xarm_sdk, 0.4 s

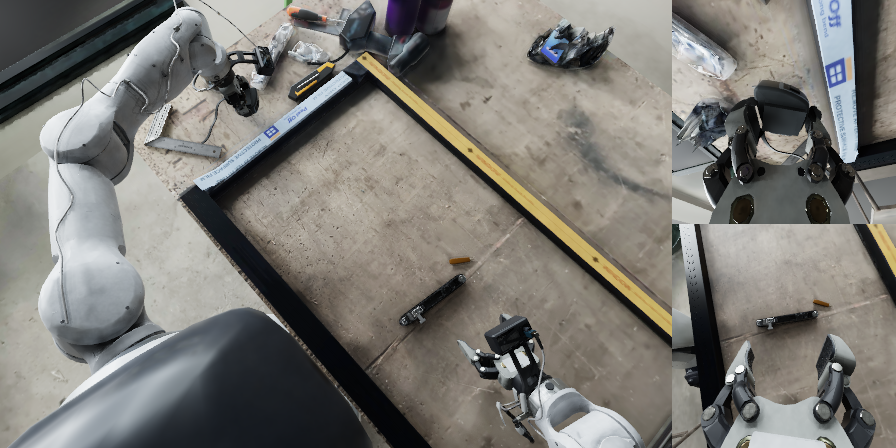R 427 -183 175, 19 75 -63, 96 -28 -4, 90. L 448 601 73, 20 -9 -98, -41 -91 0, 62. Camera 207 -10 945, 21 22 -95, 73 -68 0
right.set_servo_cartesian([427.3, -183.2, 175.1, -176.4, -51.0, 70.9])
right.set_gripper_position(638)
left.set_servo_cartesian([447.6, 601.4, 72.7, 179.8, -12.5, -24.3])
left.set_gripper_position(437)

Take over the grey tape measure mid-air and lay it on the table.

right.set_servo_cartesian([427.2, -250.1, 164.5, -176.9, -41.7, 65.4])
right.set_gripper_position(639)
left.set_servo_cartesian([446.2, 605.2, 19.2, 180.0, -11.9, -24.2])
left.set_gripper_position(145)
